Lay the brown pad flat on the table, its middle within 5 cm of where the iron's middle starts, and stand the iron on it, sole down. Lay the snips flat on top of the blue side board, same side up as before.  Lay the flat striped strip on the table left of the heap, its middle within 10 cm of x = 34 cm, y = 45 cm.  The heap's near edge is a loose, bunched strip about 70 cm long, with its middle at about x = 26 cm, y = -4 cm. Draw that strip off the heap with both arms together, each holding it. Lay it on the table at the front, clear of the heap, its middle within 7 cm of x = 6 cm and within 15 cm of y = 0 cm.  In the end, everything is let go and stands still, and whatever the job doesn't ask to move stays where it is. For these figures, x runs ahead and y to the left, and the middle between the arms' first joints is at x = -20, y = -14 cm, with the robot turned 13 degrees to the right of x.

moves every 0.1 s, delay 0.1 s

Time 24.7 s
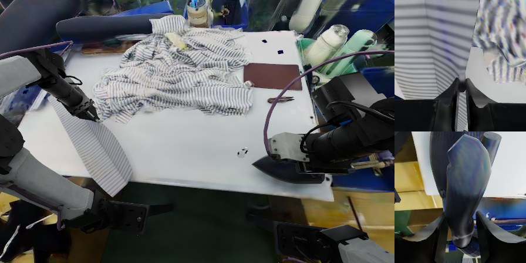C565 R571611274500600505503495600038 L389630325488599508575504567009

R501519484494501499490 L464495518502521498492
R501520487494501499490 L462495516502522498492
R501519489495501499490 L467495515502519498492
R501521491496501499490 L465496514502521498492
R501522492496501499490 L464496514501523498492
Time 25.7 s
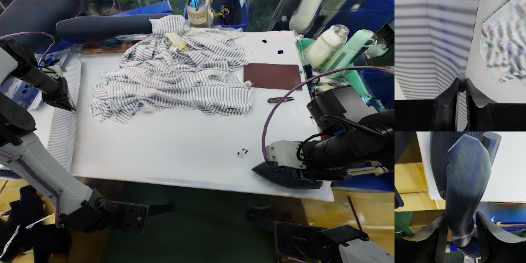C565 R571616272500600504503496600038 L362630337492599514597504523009

R501519492495500499490 L482512503500520496492
R501518491495500499490 L489512503500517496492
R501518491495500499490 L493509503501514496492
R502518491495501499490 L494507504502511496492
R502517491495501499490 L494506503502508496492
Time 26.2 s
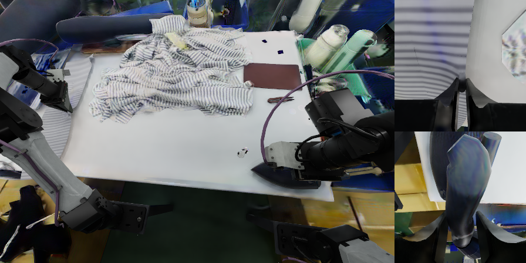C565 R571617272500600504503496600038 L356636337496599512600504505009

R501517491495500499490 L494505502502507496492
R501516492495500499490 L495505502502506496492
R501516492495501499490 L496505502502506496492
R501516491495501499490 L496505502502505496492
R501516491495500499490 L498503502502504496492
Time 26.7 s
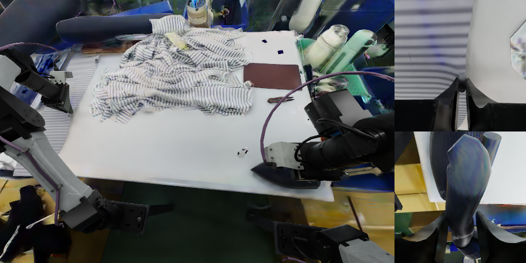C565 R571618272500600504504496600038 L353639338497599512600503496009

R502516491495500499490 L499501502502502496492
R502516491495500499490 L500499501502501496492
R501513491495500499490 L501498501503500496492
R501509493495500499490 L501499501502500496492
R501507495496501500490 L501499501502500496492
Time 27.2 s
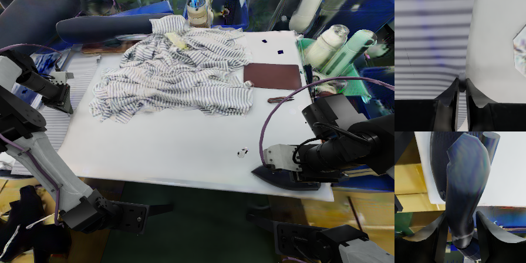C565 R572620271501600503503497600038 L353640338498599513600503494009

R500506495496501500490 L501499500502500497492
R500506495497501500490
R500506495497501500534 L501500500501500498522
R500506496497500500534 L501500500500500499522
R500506495496500500530 L501500500500500499518
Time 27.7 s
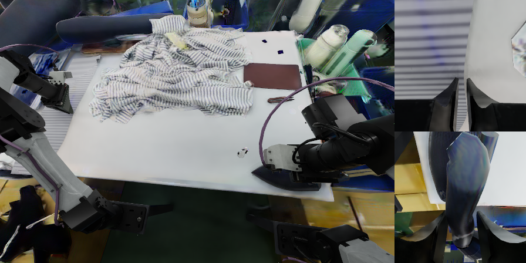C565 R572620272502600504504496600069 L353639338501599515600500494029

R498506494496499502500
R498506494496499502500
R498506494496499502500
R497505495496499502500
R498481496497499501500 L499486500
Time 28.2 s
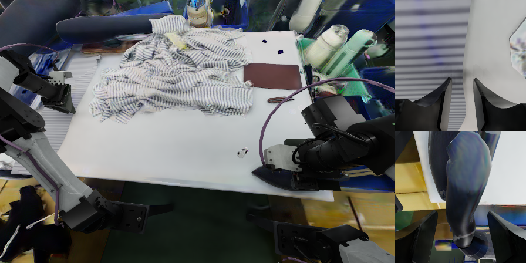C565 R572621271503600503504497600071 L353639339501599515600500494030

R498456498 L500471499
R499451513499500503500 L505467499500498500500
R500460526499501505500 L511471496499496500500
R502479523496501505500 L516481493497495498500
R503495526496500505494 L516483495499491498500
